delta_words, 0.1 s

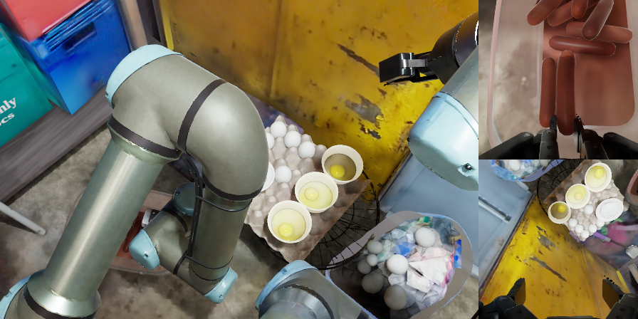R 263 505 400, -1 88 48, -100 2 -7, 87. L -179 1176 346, -27 96 -5, 18 10 98, 21. Camera 1232, 1 89 46, 100 -1 0

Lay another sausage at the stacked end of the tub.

L left 1 down 3 near 1 tipaway 0 close 1
